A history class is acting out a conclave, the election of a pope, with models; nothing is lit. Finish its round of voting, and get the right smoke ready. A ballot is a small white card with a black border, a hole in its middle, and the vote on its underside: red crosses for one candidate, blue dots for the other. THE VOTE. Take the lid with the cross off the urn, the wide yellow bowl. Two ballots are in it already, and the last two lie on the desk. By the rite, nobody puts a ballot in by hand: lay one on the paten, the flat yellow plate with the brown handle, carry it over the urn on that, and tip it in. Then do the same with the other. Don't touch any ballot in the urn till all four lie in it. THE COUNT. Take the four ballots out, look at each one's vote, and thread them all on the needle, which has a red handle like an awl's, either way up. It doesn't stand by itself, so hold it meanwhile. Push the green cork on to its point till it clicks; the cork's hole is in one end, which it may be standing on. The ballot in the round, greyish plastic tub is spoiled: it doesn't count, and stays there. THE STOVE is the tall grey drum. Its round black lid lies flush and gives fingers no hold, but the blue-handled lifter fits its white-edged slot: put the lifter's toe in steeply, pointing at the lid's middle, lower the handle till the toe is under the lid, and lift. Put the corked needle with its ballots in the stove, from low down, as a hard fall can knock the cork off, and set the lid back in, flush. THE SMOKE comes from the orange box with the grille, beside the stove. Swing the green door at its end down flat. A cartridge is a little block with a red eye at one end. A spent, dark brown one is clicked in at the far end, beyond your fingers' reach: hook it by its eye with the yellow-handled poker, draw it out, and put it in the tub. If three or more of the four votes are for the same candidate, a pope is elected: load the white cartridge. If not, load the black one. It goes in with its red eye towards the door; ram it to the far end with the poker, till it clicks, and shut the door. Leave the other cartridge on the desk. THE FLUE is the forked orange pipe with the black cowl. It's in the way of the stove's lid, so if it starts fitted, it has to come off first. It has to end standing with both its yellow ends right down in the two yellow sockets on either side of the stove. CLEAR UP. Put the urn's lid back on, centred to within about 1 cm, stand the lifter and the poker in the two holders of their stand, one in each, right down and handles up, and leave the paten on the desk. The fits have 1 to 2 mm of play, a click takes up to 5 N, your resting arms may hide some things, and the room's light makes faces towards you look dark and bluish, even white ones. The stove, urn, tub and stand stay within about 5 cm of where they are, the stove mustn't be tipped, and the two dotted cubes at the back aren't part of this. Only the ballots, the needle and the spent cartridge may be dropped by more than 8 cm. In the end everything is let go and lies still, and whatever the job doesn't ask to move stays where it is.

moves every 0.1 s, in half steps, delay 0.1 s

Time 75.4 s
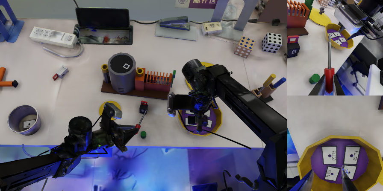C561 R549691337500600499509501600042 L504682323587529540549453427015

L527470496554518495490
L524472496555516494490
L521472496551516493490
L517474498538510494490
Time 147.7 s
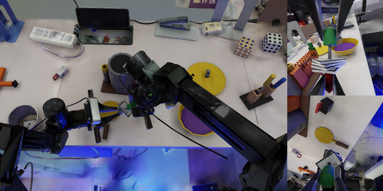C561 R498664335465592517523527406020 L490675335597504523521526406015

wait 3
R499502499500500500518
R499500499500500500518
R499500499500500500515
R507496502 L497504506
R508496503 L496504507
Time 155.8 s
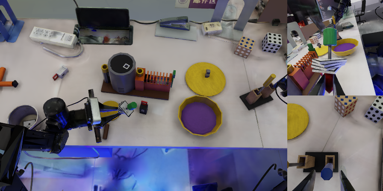C561 R624675365474576559590498543036 L491675335597504522520527406015

R498516507
R498516507
R499512504
R500508500
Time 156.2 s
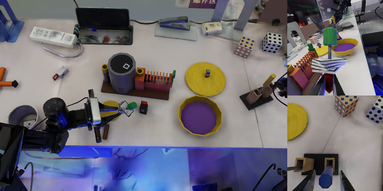C561 R623678367473576559590498543036 L491675335597504522520527406015

R501504499
hold
hold
hold
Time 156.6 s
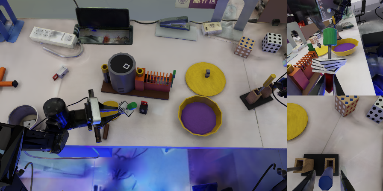C561 R623678367474576559590498543036 L491675335597504522520527406015

hold
hold
hold
R500500500500500500464
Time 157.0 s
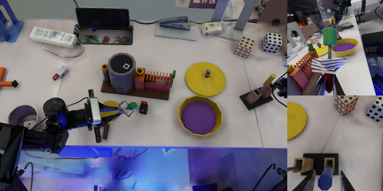C561 R623678367474577559591498542036 L491675335597504522520527406015

R500500500500500500464
R500500500500500500477
R500500500500500500486
R500500500500500500486
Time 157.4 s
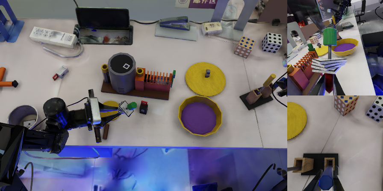C561 R623678367474577559591498542015 L491675335597504522520527406015

R500500500500500500486
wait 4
R499484501 L494496506503502509490
R496468501 L487494512508502517490
R496444501 L481490518515504527490
R497430497 L478494518518508533490
R496422496 L477496517518510536490
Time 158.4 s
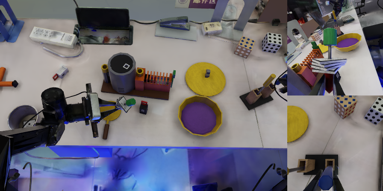C561 R623670367474577558591499542015 L488672340596516522515537408015

R497422494 L477498514516510537490
R486430494501498501490 L477496514518508539490
R476438495501496501490 L476492515519508540490
R455444496501494501490 L477492514518508536490
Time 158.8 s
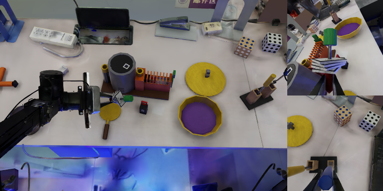C561 R622658367474577559590498543015 L483670345591536522501549413014

R442442497503492500490 L479492512516508531490
R449452496503494500490 L484498507512508524490
R448462498503494500490 L486496508511508523490
R439468497504492499490 L483494511511508526490
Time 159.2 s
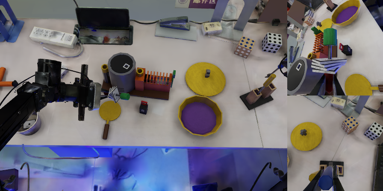C561 R612649367471576559588497547015 L480669348584550522488556418014

R441470499504492499490 L486492511511506523490
R438472499504492499490 L486492508511506523490
R436476500504492499490 L486492511512506524490
R439480500504492499490 L487492510511506523490
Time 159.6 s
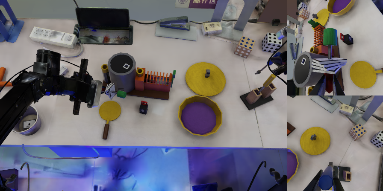C561 R599645367468575558585495552015 L476667352575561525477561424014

R439480500504494499490 L486492511511506523490
R435482502504494499490 L487492512511508526490
R439482503506494500490 L488492511511508523490
R439484503507492499490 L486492511511506523490
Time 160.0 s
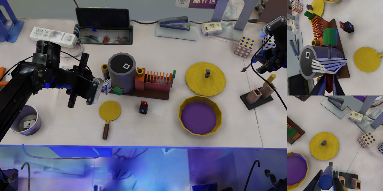C561 R586642367465574558582494557015 L473666355566570528464562430014

R435486502506492497490 L484492512511506526490
R439486503506492497490 L487490512511506523490
R439486503507494499490 L488492511511506523490
R435488504507494499490 L487492512512506524490
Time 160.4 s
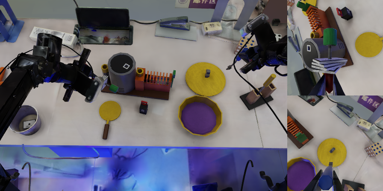C561 R575641367463573558578491561015 L470664358555577532453561436015

R439488503506494500490 L488490511511506523490
R438488504507492499490 L487490512512506524490
R435488504507492499490 L484490515512506527490
R439488503507492499490 L486490514511506523490
